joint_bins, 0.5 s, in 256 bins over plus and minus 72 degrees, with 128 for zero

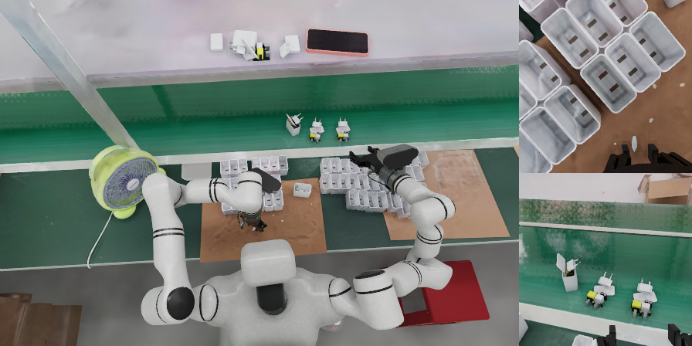R joints 15 83 -50 -118 -114 -93 182, 434 -322 153, 79 22 -57, 26 -97 -2, 62. L joints -90 -84 123 99 84 101 -237, 238 42 40, 0 0 -100, -61 -80 0, 27. Camera -28 27 1038, 42 -1 -91, -5 -100 -1

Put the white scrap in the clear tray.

128 128 128 128 128 128 128 255 131 125 132 130 133 124 127 66
